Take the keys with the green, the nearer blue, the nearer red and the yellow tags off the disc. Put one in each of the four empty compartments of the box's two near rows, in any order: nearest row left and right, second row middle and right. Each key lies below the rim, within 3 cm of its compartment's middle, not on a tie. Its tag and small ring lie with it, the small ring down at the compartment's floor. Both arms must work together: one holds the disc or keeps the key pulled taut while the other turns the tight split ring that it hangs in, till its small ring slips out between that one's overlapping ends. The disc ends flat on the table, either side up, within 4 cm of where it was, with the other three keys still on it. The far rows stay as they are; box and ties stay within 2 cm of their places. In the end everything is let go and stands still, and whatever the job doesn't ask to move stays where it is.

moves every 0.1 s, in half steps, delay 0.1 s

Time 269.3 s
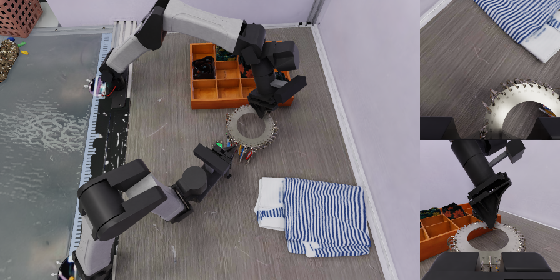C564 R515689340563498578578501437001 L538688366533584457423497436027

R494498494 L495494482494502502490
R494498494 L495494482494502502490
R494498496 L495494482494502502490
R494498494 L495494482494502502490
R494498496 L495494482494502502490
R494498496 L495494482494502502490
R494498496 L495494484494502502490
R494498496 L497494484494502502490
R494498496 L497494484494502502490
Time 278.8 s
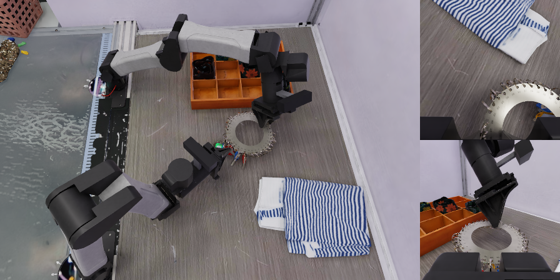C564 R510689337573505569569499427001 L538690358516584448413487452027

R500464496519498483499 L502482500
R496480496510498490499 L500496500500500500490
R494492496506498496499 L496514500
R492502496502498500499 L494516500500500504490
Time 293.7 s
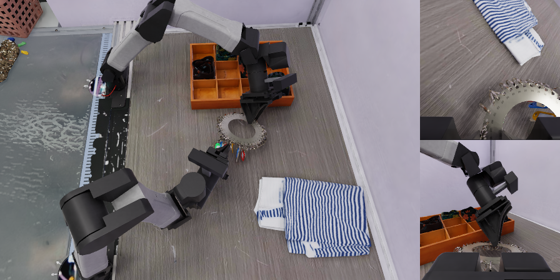C564 R509683338551497586586501449001 L529696364519570431435457438027

hold
hold
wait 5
R496500498500500500514
R494502494500500500511
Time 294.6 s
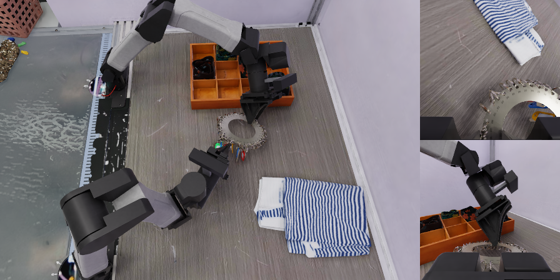C564 R510684338551497586586501449001 L529696365519570431435457438027

R491502488500500500510
R487500481
R487502481492500504500 L498498500
R491496484486502505500 L496498500
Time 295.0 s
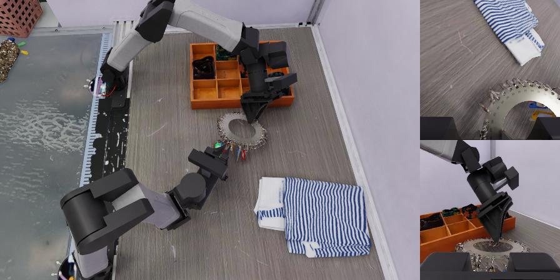C564 R508686337550499587587503450011 L530696365520570431435457437027

R484488489478502509500 L488496503504502498490
R478484493469502513500 L478496505508502496490
R466492496463504516500 L468492506512502495490
R460502498457504520500 L462490506514504491490
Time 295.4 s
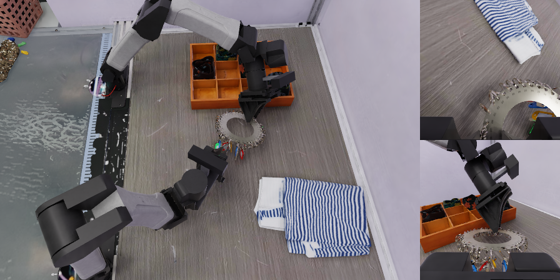C564 R506685336550512586586503450011 L527695366521571433435458436027

R448510498455504524500 L458488506517504489490
R444514491451506526500 L454488506519506487490
R440512489451508526500 L450488504521508485490
R438506489451508526500 L448490504521508483490
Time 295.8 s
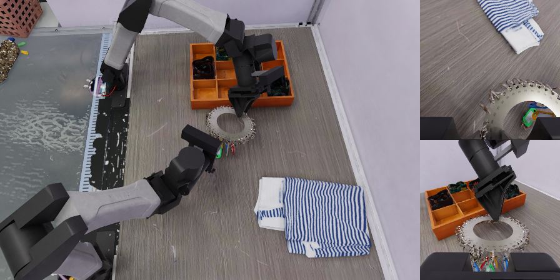C564 R498684339546534582587502451011 L520691368524575438434466433027

R438504489451508526500 L450490508523508483490
R441502487451508524500 L451492510523508483490
R445500485451510524500 L459494510523506485490
R449500482453510524500 L463496510521506487490
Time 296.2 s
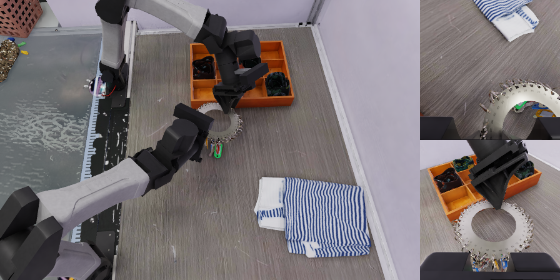C564 R488683341540557572587502451011 L510687370528579445431477432027

R467504480463510518500 L478502507516506491490
R473514479463510520500 L482506505514506491490
R473516479461510522500 L484508505514506493490
R479508485469508517500 L486510503512506495490
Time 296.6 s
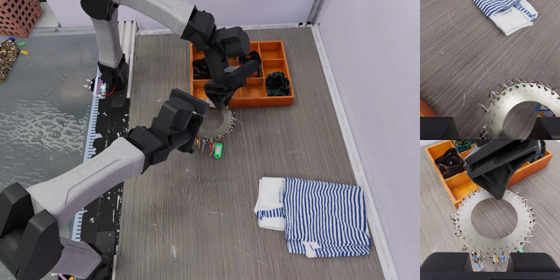C564 R483681342535570562586501450011 L505685371531580449430484431027

R484500493469506517500 L490508500510506496490
R488500493465506518500 L492508500508506496490
R498502498459508522500 L492512500508506498490
R496506494457506524500 L494512498506506498490
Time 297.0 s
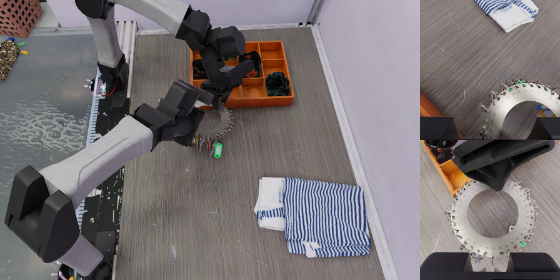C564 R481681343528584547585501448011 L503685372533581452429488430027

R493510486455506526500 L498512496506506500490
R491512482455506526500 L500512496506506500490
R489510479459504522500 L500512496504506500490
R487508477463504520500 L500512496504506500490
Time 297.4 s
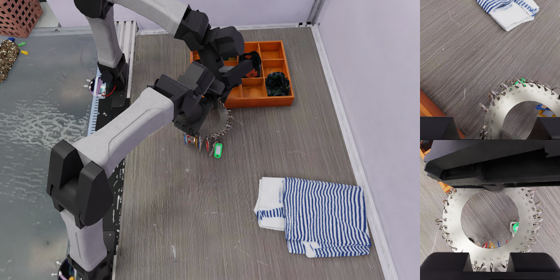C564 R483682346517594529584501446011 L503685372533582453429489430027

R485504477473502513500 L498512494504506500490
R487502477482502507500 L498512494504506500490
R489500481490502504500 L498512494504506500490
R494498492 L498512494504506500490
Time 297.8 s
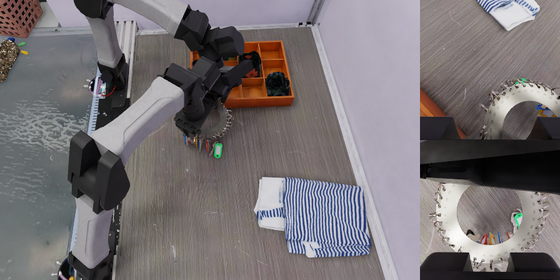C564 R481683343509598516584501446011 L503685372534582453429489430027

L498512494504506500490
R504496504 L498512494504506500490
R506496506 L498510494504506500490
R506496506502502494500 L500510496502506500490
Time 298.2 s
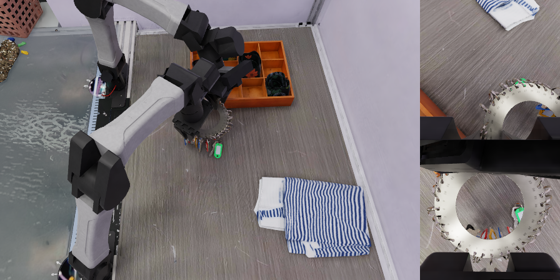C564 R480683342508599514584501446011 L503685372533582453429490431027

R508496508502502494500 L500510498
R508496508502502494500 L502510500
R508496508502502494500 L502510500
R508496508502502494500 L502510500
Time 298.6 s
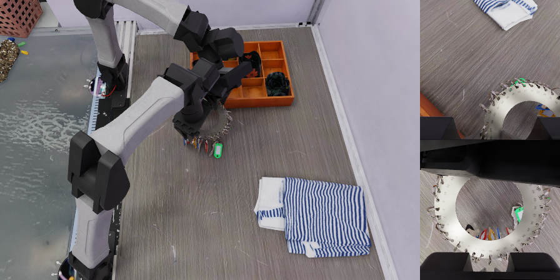C564 R480683342508599514584501446011 L503685371533582453428490432027

R508496508502502494500 L502510500
R506496508 L500510500
R506498508 L502510500
R506498506 L500510500
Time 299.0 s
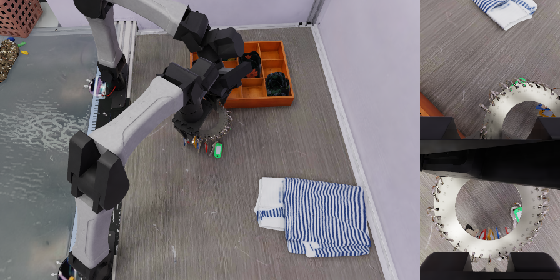C564 R480683342509599514584500446011 L503685371533582453427491432027

R506498506 L500510500
R506498506 L500510500
R506500506 L500510500
R506500506 L500510500
R506500506 L500508498
R506500506 L500508498
R506500506 L500508498
R504500506 L500508498
R504500504 L500508498
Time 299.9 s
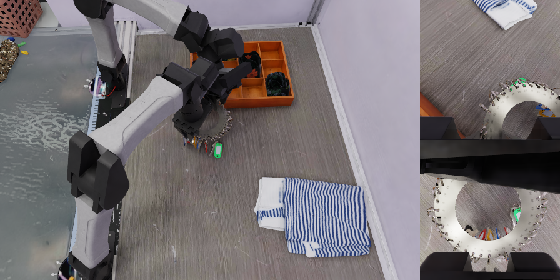C564 R481683342510598514584499445011 L503685372533582453427491432027

L500508498
L500508500
L500506500
hold
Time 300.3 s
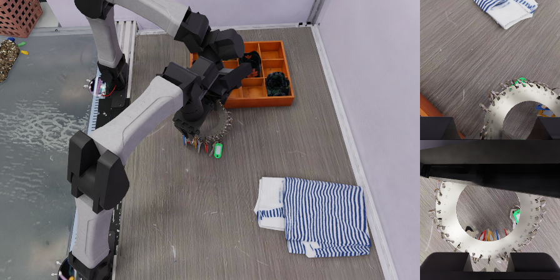C564 R481683343510598515584499445011 L503686371533582453427491432027

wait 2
R500504500
R498508500
R498512500
R496516498
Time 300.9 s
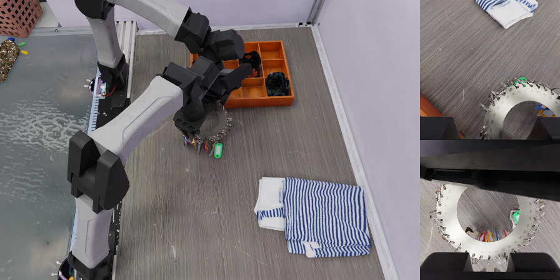C564 R481683343511598516584499445011 L503686371532582454427491432027

R494520496
R492522494
R492520496
R494518498
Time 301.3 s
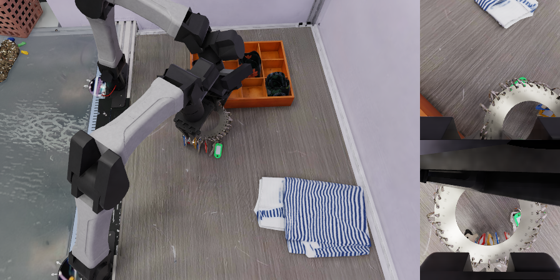C564 R481685344511598516584499445011 L503686372532582454427490432027

R494512498
R494510496
R492510494
R492510494
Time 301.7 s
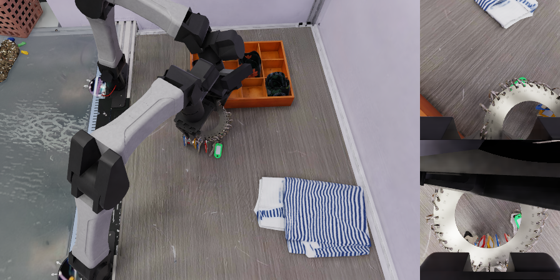C564 R482685344512598516584499445011 L503686371532582453427490432027

R492510494
R492510494
R492510494
R492510494
R492510494
R496506496
R498502498
hold
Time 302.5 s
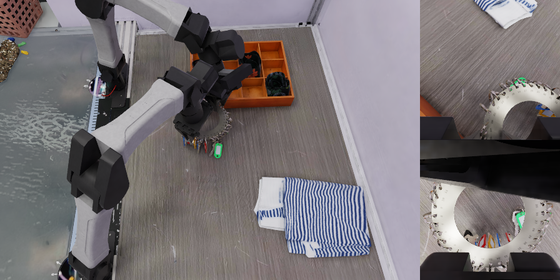C564 R481687343511598515584499445011 L503686371532582453427490433027

hold
R500500498500500500488
R498500498500500500488
R500498500 L500502502
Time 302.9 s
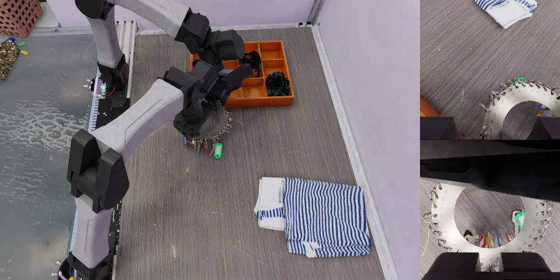C564 R481687343511598515584499445001 L503686371532582453427490433027

R500496500502500500500 L498502502502500500490
R506492508512500493500 L498504502
R511488517521500487499 L496506504504500502490
R513480519531500481499 L496506504
R515466521537500476499 L496504504
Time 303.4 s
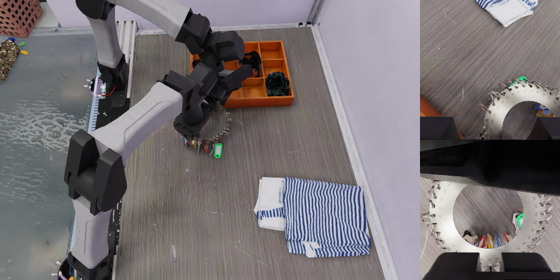C564 R481689344513598518584499445001 L503687372531583454427490433027

R515460521543500472499 L496502504
R517458523547500470499 L496502504
R519456527550500468499 L496502504
R521456529552500468499 L498502504
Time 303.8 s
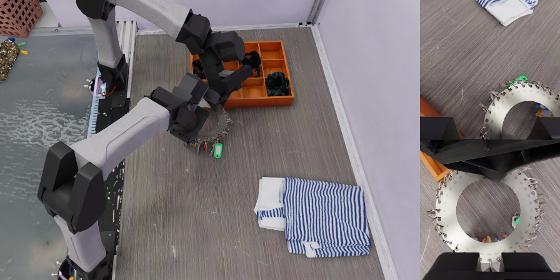C564 R480689343522592532584499445001 L502687372531583454427490433027

R521454531552498468499 L496502504
R521454531552498466499 L496502504
R521450531554498466499 L498502504
R521448531554498466499 L498502504
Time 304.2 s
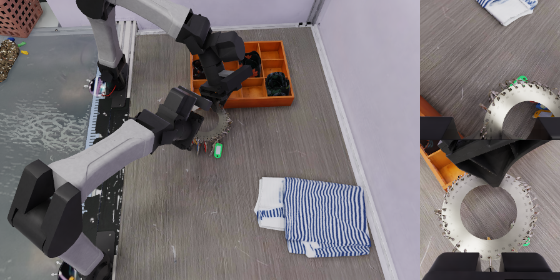C564 R480689343532583546583499445001 L502687372531583454427490433027

R523444531554498466499 L498502504
R521442531554498466499 L496502504
R519440531554498464499 L498502504
R519438527554498464499 L496502504
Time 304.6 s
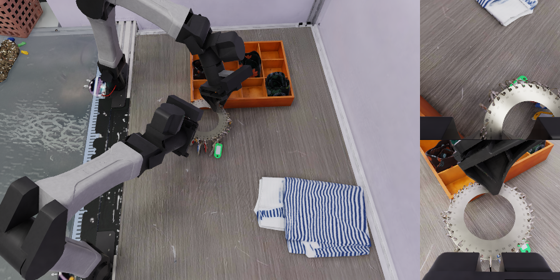C564 R480689343542567562583499445001 L502687372531583454427490433027

R517436525556498465499 L496502504
R517434525556498465499 L498502504
R515432523556498465499 L498502504
R515428523556498465499 L498502504
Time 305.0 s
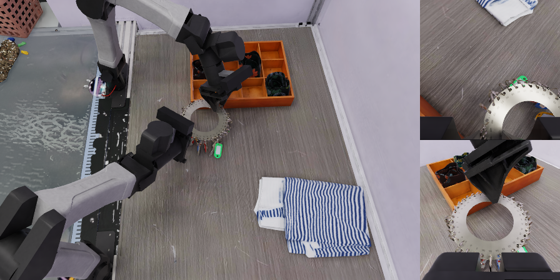C564 R480690344549548573583498445001 L502687372531583454427490433027

R515426521558498465499 L496502504
R513424519558498465499 L498502504
R513434517556498465499 L498500504
R511440515554498466499 L500498504
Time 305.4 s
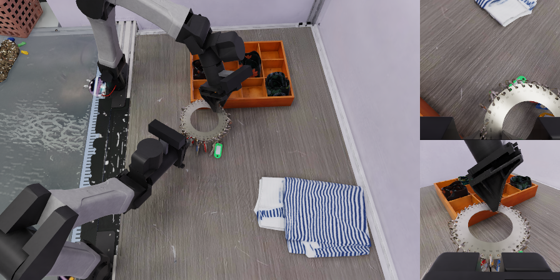C564 R480690344553531579583499445001 L502687371531583453426489433027

R511448513545498470499 L500498504
R510454508537498476499 L502496504
R508456506531498479499 L504496502
R508462502525500483499 L504494502
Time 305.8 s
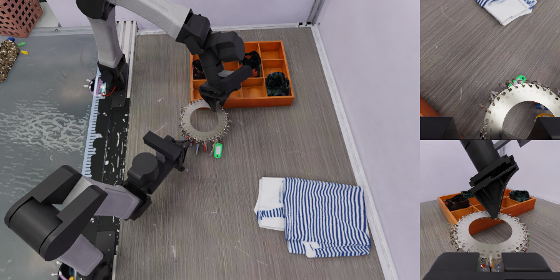C564 R480691345555512583583500445001 L502687371530583453427489433027

R508464502521500485499 L504494502500498498490
R506472502514500491499 L506494502
R506476500510500492499 L506492500
R506482500506500496499 L506492500500498496490
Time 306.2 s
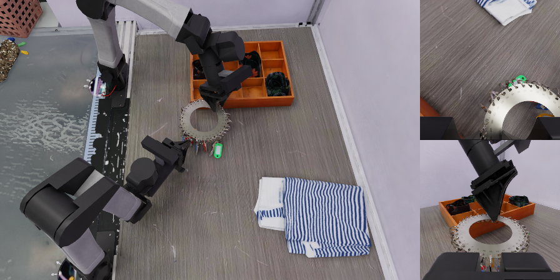C564 R480691345555506583583500445001 L502687371530583453427489433027

R506484500506500496499 L506492500
R506484500506500496499 L506492500
R506484500506500496499 L506492500
R506484500506500496499 L506492500
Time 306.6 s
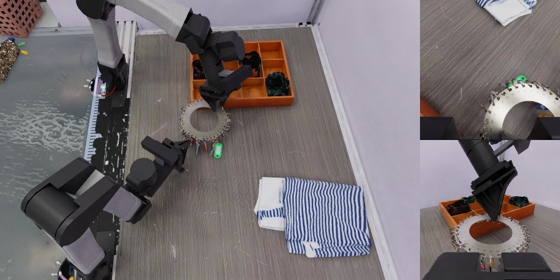C564 R480691345555506583583500445001 L502687371530583453427489433027

R506484498506500496499 L506492500
R506484498504500496499 L506492500
R506484500504500496499 L506492500
R506484500504500496499 L506492500
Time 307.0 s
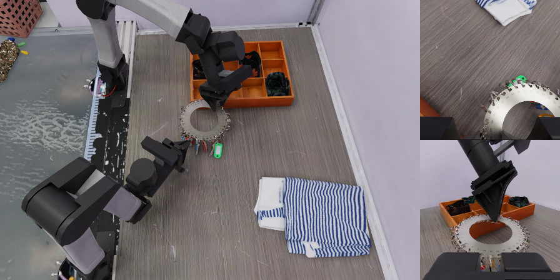C564 R480691345555505583583500445001 L502687371530583453427489433027

R506484500504500496499 L506494500
R506484498 L506494500
R506484500 L506492500
R506484500 L506492500
R506484500 L506492500
R506484500504500496499 L506492500
R506484500 L506492500
R506484500 L504494500
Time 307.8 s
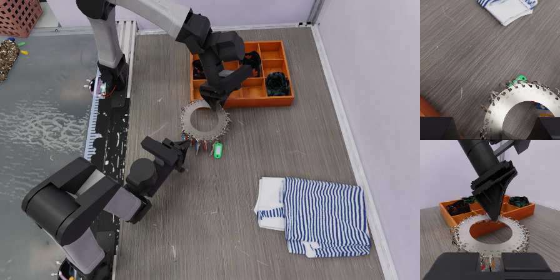C564 R480691345555505583583500445001 L502687372531583454427489432027

R504484500 L504494500
R504486500 L502494500
R502486502 L502496500
R502486502 L502496500
R502486502 L502496500
R502486502 L500496500
R502486502 L502496500
R502486502 L502496500
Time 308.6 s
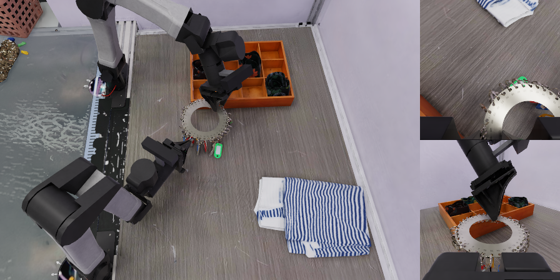C564 R481691344555505583583500444001 L502687371531583454427490432027

R502486502
R502488502
R502488502
R502490500502498500499 L496494492496500500490
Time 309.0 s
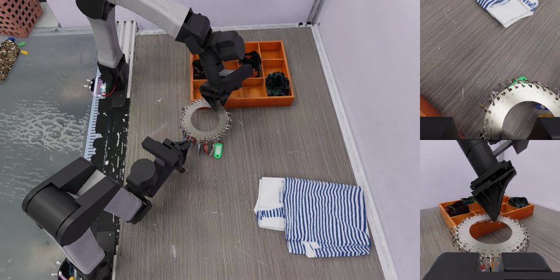C564 R481690344555505583583500445001 L503686371532583454427490432027

R504492498498498502499 L493492484494502502490
R504496496 L489490475490504504490
R504502496494500504499 L485490471488506507490
R504494500496500502499 L483498477492506510490
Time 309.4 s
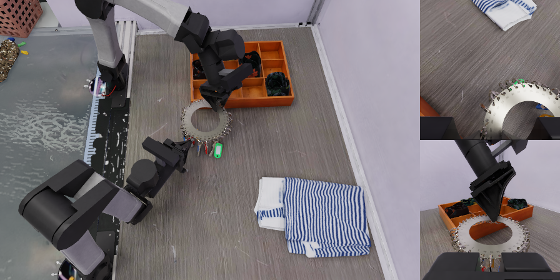C564 R482689344555504583583500445001 L503685370533582453427490432027

R506484502498498502499 L481504479494506510490
R508470504502498498499 L481512485497504512490
R510458508506498494499 L478520491499504514490
R511444513510498490499 L478526495503504514490
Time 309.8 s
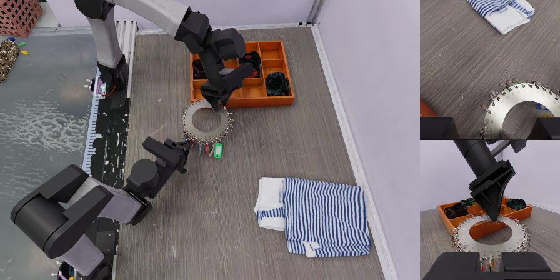C564 R482687343555505583583500445001 L504684369534581452427490432027

R513430515517498487499 L476534501507504516490
R513418517521498483499 L476540505509504516490
R515406519525498479499 L474546509513504519490
R515400519527498477499 L473556511511502523490
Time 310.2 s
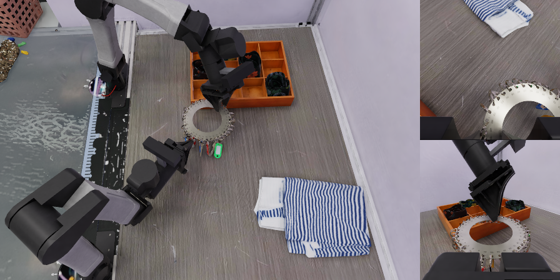C564 R483686342555505583583500444001 L504682369534581452427491433027

R515392519529498475499 L473566513509502524490
R515392519529498475499 L473574513505502526490
R515392519529498475499 L473580515501502528490
R515390519529500475499 L473582515497502530490
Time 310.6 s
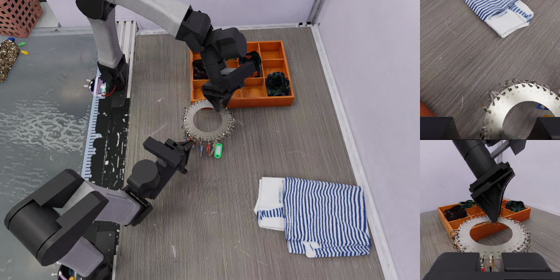C564 R483686342555505583583500445001 L505683369533581451427489433027

R513392521529500475499 L471584513497504530490
R513394521529498475499 L471586511497504530490
R513396521529498477499 L471586513497502528490
R513396521529498477499 L471586513497502526490
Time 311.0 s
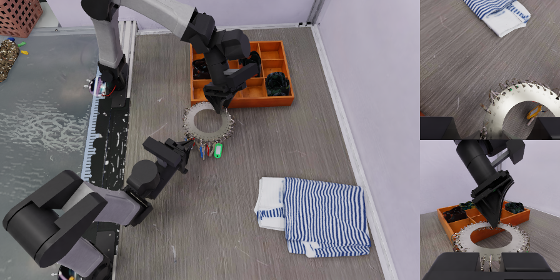C564 R483684342555503583583500445001 L505686368529579446427482434027

R509404518527498479499 L471580511495502526490
R507418512523500481499 L479570515499502520490
R509418512523500481499 L479566515503500518490
R508440510517500487499 L479554511501500516490
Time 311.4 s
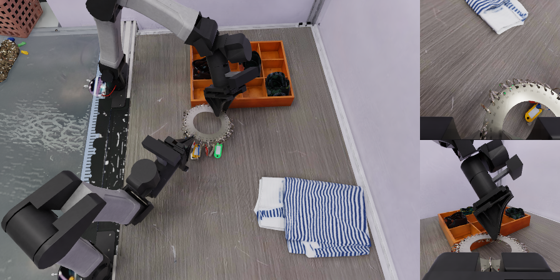C564 R484682343555500584584500445001 L504689368525577442428475435027

R506460508510500490499 L482546507499500514490
R504478506504500496499 L484540505497500514490
R502492504500500498499 L486534503497500514490
R500498504498500500499 L486532503495500514490
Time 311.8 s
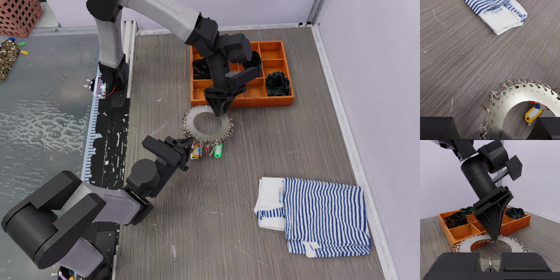C564 R484682343555500584584500445001 L504689368525577441428474436027

R500510500496500504499 L488530501495500512490
R498518500492500506499 L488526499493500512490
R496524498492500506499 L488526499493500512490
R496530498490500508499 L488524497491500512490
R496530496490500508499 L488522497491500512490
R494536496488500509499 L488520497491500512490
R494542494485500511499 L488520495491500512490
R492548494483500511499 L488518493489500512490
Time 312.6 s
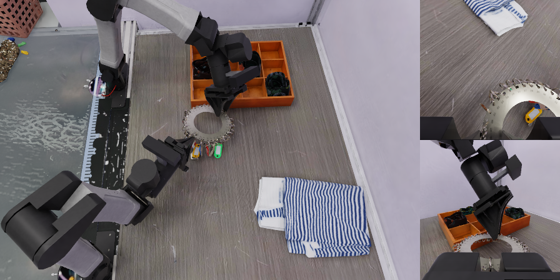C564 R484682343555501584584500445001 L505689368525576441428474436027

R492546494483500511499 L488518493489500512490
R492544494485500511499 L488518493489500512490
R492542494485500511499 L488518493489500512490
R492538494488500509499 L488518495491500512490
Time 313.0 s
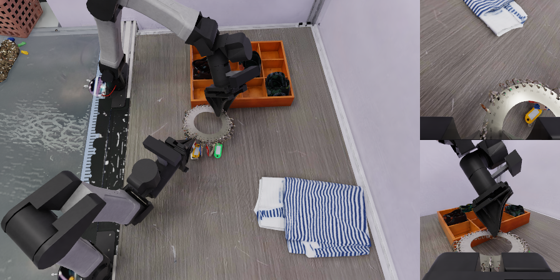C564 R484683343555502583583500445001 L505689368525576440428473436027

R492538494488500509499 L488518495491500512490
R492538496488500509499 L488518495492500510490
R492538496488500509499 L488518493492500510490
R492538494488500509499 L488518495492500510490
R492538496488500509499 L488518495494500510490
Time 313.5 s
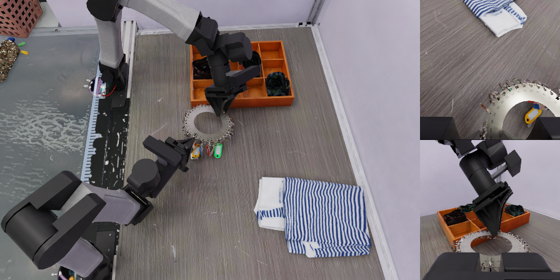C564 R484683342555502583583500445001 L505689368525576440428473436027

R492538496488500509499 L488518495494500510490
R492538496488500509499 L488518495493500512490
R492538496488498509499 L488518495494500510490
R492538496488498509499 L488518495494500510490
R492536496488498509499 L488518495494500510490
R492536496488498509499 L488518495494500510490
R492536496488498509499 L488518495493500512490
R492536496488498509499 L488516495494500510490
R492534496488498507499 L490512496496502508490
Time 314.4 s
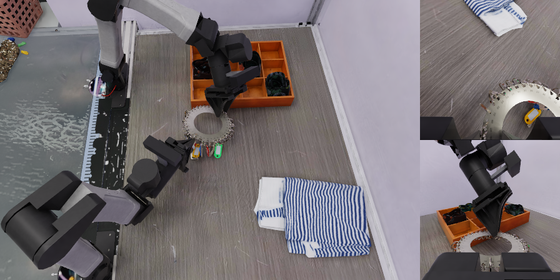C564 R484684342555503583583500445001 L505690368524575439429471436027

R492530496490500508499 L490506496496502506490
R494528496490500508499 L492504496496502506490
R494528496490500508499 L492502496496502506490
R494528496490500506499 L492502496496502506490
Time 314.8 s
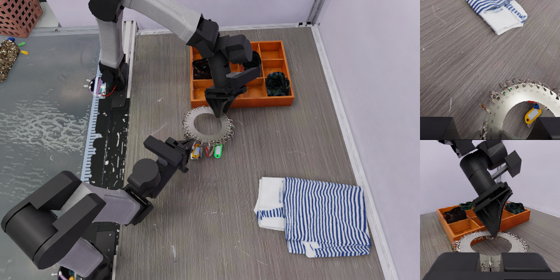C564 R484684342555504583583500445001 L504691368524575439429470436027

R494526496492500506499 L492502496
R494526496492500506499 L492502496
R494526496492500506499 L492500496
R494526496492500506499 L492500496
R498532494492500506514 L492502496
R502536492492500506511 L492502496
R501536486492500506509 L492502496
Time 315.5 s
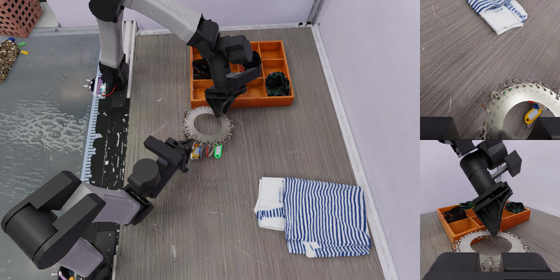C564 R484685342555505583583500445009 L504691368523575438430470436027

R501522480494500504500 L494502498
R495502474 L494504500
R489490473 L496504502
R481478481502498496500 L486502505504496502490
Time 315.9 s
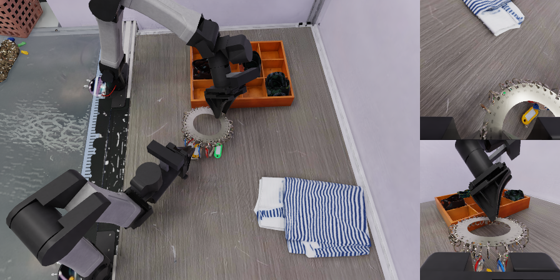C564 R482691339555513583583501444010 L504691367523574437429468437027

R478470491502496496500 L476498509506490502490
R468468499498494498500 L457492516510480500490
R456472500494492502500 L447480524514474497490
R450480502490490504500 L449468528516470491490
